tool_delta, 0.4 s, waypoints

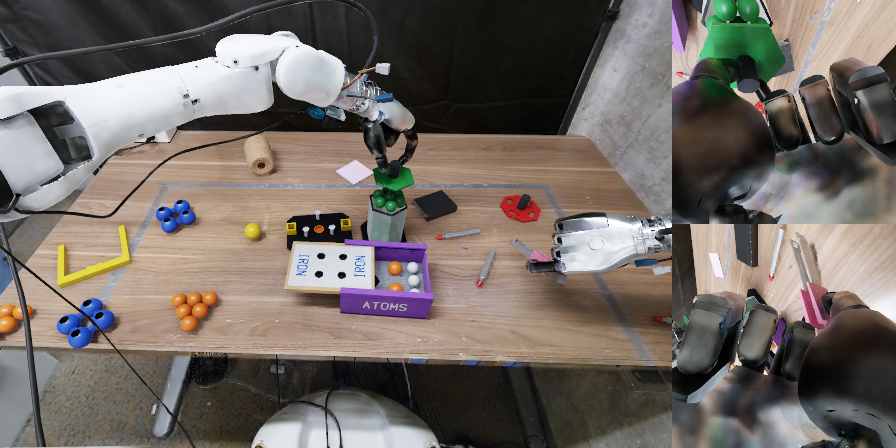R 373 519 383, -4 87 50, 99 11 -10, 14, tips -18 -149 237, -19 -175 239, -3 -138 146, 20 -138 142, 36 -148 131. L 110 423 545, 12 99 -12, 65 1 76, 17, tips -27 154 226, -29 180 227, -6 148 137, 11 154 131, 27 162 117. Camera 631, -1 73 68, 100 1 0

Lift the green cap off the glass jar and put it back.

R514450483497476516486 L525473456498500500485t500500500i500500500r500500500
